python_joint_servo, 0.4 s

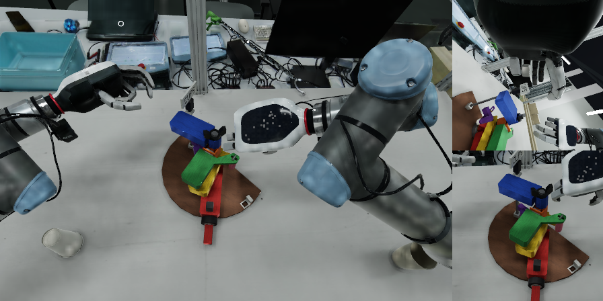R joints 52 -46 115 -234 -126 -150, 519 -138 290, 0 -2 -100, 21 98 -2, 77, tips -28 93 199, -27 183 198, -52 159 185, -19 106 114, -62 116 85. L joints -53 -117 -101 5 95 29, 631 133 366, -32 -87 37, -93 37 7, 59, tips -66 -93 182, -64 -171 185, -84 -159 173, -37 -102 119, -79 -117 77. Camera 186 -29 844, 50 -7 -86, -6 -100 5
right.servo_j([0.911, -0.801, 1.998, -4.088, -2.192, -2.609])
right.gripper.move(0.077)
right.move_thumb(-0.028, 0.093, 0.199)
right.move_index(-0.027, 0.183, 0.198)
right.move_middle(-0.052, 0.159, 0.185)
right.move_ring(-0.019, 0.106, 0.114)
right.move_little(-0.062, 0.116, 0.085)
left.servo_j([-0.920, -2.039, -1.771, 0.089, 1.656, 0.506])
left.gripper.move(0.059)
left.move_thumb(-0.066, -0.093, 0.182)
left.move_index(-0.064, -0.171, 0.185)
left.move_middle(-0.084, -0.159, 0.173)
left.move_ring(-0.037, -0.102, 0.119)
left.move_little(-0.079, -0.117, 0.077)

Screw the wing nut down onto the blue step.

right.servo_j([0.934, -0.813, 1.973, -3.957, -2.274, -2.769])
right.gripper.move(0.084)
right.move_index(-0.027, 0.182, 0.198)
right.move_ring(-0.018, 0.106, 0.114)
left.gripper.move(0.060)
left.move_thumb(-0.066, -0.094, 0.181)
